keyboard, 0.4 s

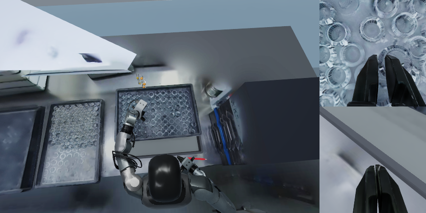R 127 1029 64, -65 47 60, 67 -3 74, 0. L -100 968 341, 31 85 42, 83 -3 -56, 9. Camera 1053, 1 93 37, 100 -1 0

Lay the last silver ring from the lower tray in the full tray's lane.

R> a1 f1 w1 L> w2 x9
